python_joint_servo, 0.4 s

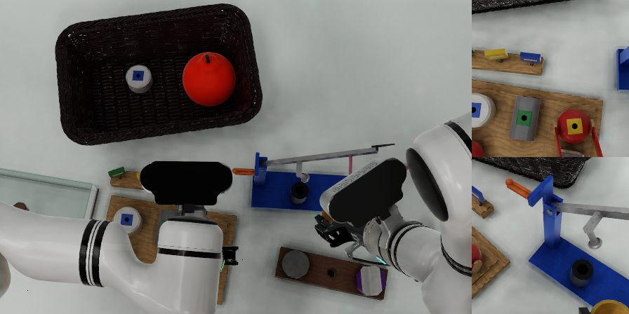R joints 111 105 -51 116 164 51 185, 298 -99 86, 39 26 -88, 57 -82 0, 43. L joints -55 -105 -36 -109 -43 94 85, 236 85 98, 17 0 -99, 0 -100 0, 44. Camera 93 41 1025, 29 0 -96, 1 -100 0
right.servo_j([1.941, 1.825, -0.895, 2.022, 2.864, 0.888, 3.234])
right.gripper.move(0.043)
left.servo_j([-0.955, -1.824, -0.633, -1.908, -0.755, 1.646, 1.491])
left.gripper.move(0.044)

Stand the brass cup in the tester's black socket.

right.servo_j([1.787, 1.986, -0.909, 1.962, 2.952, 1.272, 3.160])
right.gripper.move(0.000)
left.servo_j([-0.955, -1.825, -0.633, -1.905, -0.756, 1.645, 1.492])
left.gripper.move(0.034)
